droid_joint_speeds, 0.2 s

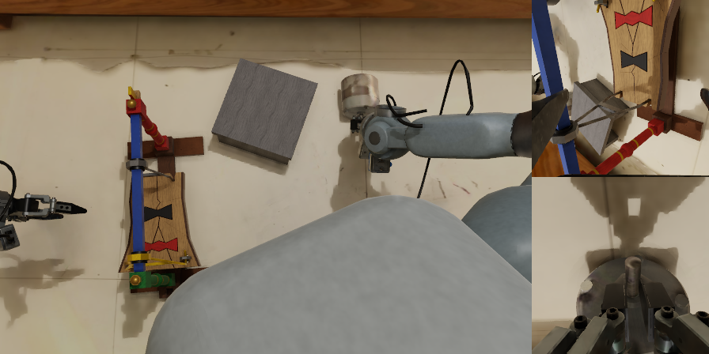R joints -34 32 -56 88 -72 -8 -41, 367 -382 46, 41 -19 -89, 42 91 0, 11. L joints -43 -48 145 -72 73 -26 -66, 362 306 290, -29 -62 -73, 28 67 -69, 100. Camera 93 13 1203, 20 -9 -98, -41 -91 0

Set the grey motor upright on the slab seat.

[-0.03, -0.01, -0.01, 0.05, -0.02, -0.06, -0.03, 1.00, 0.00, 0.00, 0.00, 0.00, 0.00, 0.00, 0.00, 0.00]
